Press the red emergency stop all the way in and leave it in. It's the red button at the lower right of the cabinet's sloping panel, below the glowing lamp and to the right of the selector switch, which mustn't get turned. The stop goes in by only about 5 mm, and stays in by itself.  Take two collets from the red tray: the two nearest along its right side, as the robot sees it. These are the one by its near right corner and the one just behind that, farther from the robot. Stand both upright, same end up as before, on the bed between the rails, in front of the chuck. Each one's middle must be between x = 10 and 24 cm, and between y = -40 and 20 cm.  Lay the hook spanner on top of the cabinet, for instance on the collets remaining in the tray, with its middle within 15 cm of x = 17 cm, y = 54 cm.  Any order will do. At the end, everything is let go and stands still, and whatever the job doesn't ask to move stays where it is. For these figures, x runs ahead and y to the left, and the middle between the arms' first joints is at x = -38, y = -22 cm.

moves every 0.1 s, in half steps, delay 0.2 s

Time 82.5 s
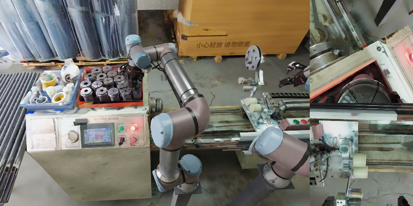C546 R701680462498588547400501495087 L474684463500600499456500410076

L517468503
L527470505
L533470504
L537468503
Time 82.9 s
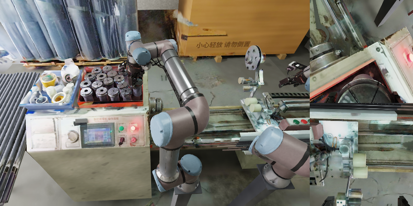C546 R701680462498588547400501495087 L474680463500600499456499410076

L533470504
L535472503
L535472503
L537470503
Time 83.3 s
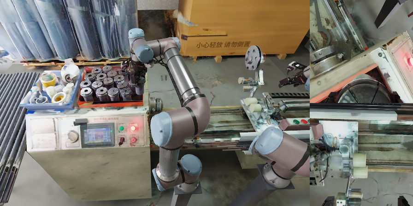C546 R701680462498588547400501495087 L479677463500600499456499410076

L539468503
L539468503
L533472504
L523478502
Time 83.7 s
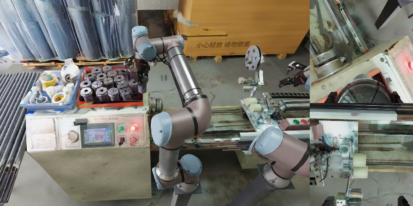C546 R701680462498588547400501495087 L484674463500600499456499410076

L515486501
L508490500
L504492501
L500494502
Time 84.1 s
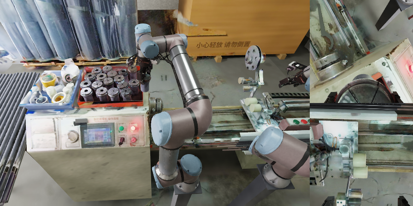C546 R701680462498588547400501495087 L487672463500600499456499410076

L500494502
L498496502
hold
hold
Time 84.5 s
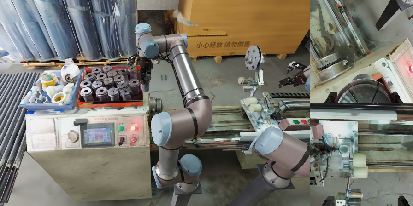C546 R701680462498588547400501495087 L487672463500600499456499410076

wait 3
L504508511
L518528541
L543562587
L580606639
L622652688
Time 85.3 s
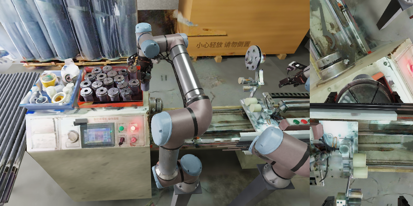C546 R701680462498588547400501495087 L488673466500600500456500410076

L608632658
L649666681
L617628630
L668670653
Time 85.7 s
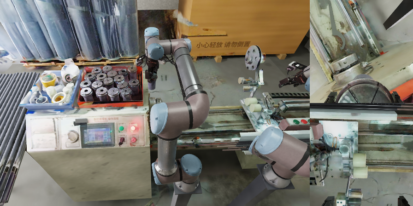C546 R701680462498588547400501495087 L500688486500600500456500410076

L634634612
L693682634
L656646598
L717696609
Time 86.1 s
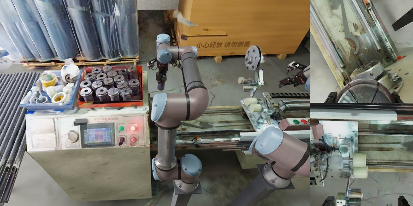C546 R701680462498588547400501495087 L517705503500600500456500410076

L672654577
L735704576
L683660550
L742708540
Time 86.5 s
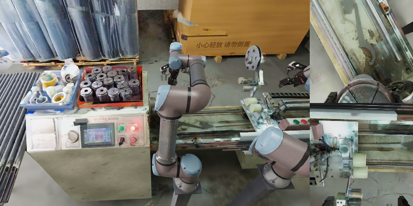C546 R701680462498588547400501495087 L540726516500600500456500410076

L688662523
L737706505
L682658495
L723696473
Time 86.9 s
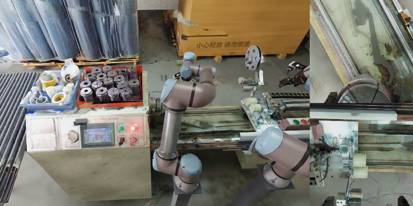C546 R701680462498588547400501495087 L566747521500600500456500410076

L670650471
L702682448
L650638454
L674662431
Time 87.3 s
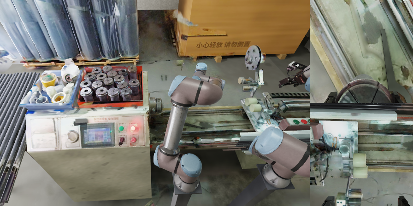C546 R701680462498588547400501495087 L590767519500600500456500410076

L679672412
L642638423
L636638414
L615620419
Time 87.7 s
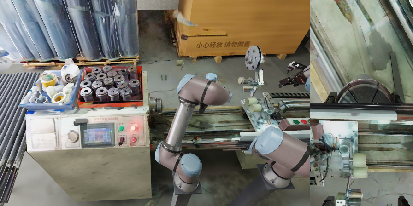C546 R701680462498588547400501495087 L608784513500600500456500410076

L591598431
L561570449
L536544466
L519524480
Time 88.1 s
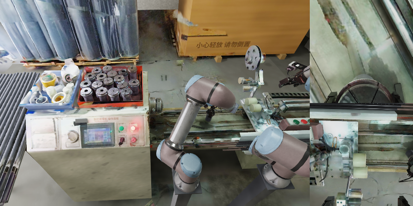C546 R701680462498588547400501495087 L624799503500600500456500410076

L508514488
L503508493
L497502496
L496500501
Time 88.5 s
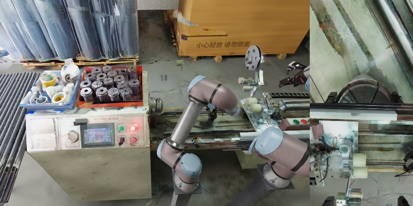C546 R701680462498588547400501495087 L626802500500600500456500410076

L496496501
L496496503
L496496503
L496496503
L498496502
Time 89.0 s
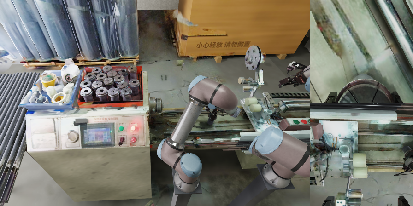C546 R701680462498588547400501495087 L626803500500600499456499410076

L500496502
L502496502
L502496502
hold
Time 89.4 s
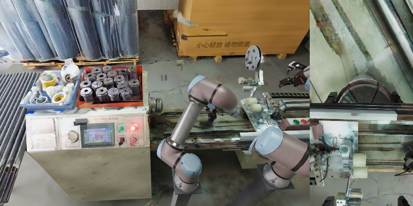C546 R701680462498588547400501495087 L626803500500600499456499410076

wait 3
L502508500
L502516500
L500522500
L500528500
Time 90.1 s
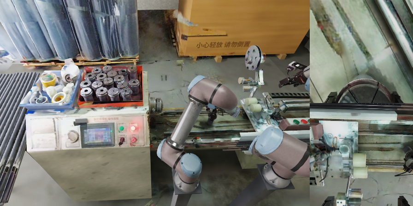C546 R701680462498588547400501495087 L626802500500600500456500410076

L498526498
L498522498
L498518498500500502514
L498514498500500502511
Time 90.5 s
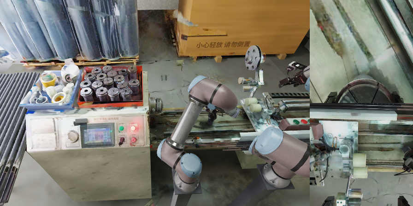C546 R701680462498588547400501495087 L626804501500600500456500410076

L498510498500500502511
L497510496500500500511
L497508496498500500509
L495508495
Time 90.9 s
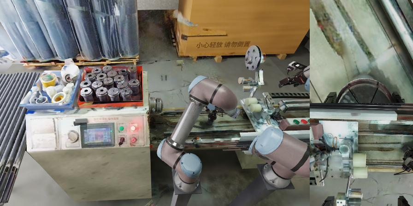C546 R701680462498588547400501495087 L626805501500600501456501410087

L495508495
L497506494
L497504496
hold
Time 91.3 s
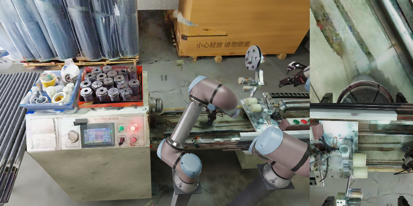C546 R701680462498588547400501495087 L626806501500600500456500410087

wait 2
L500486502
L500474502
L500462502
L503450504
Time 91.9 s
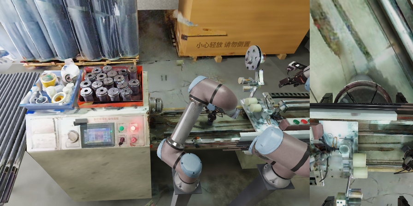C546 R701680462498588547400501495087 L626806500500600499456499410087

L503446504
L503444506
L503442506
L503442506
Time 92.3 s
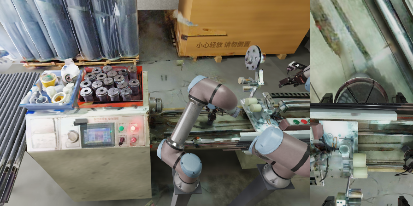C546 R701680462498588547400501495087 L625801500500600499456499410087

L503452504
L505464503
L505476503
L505484503
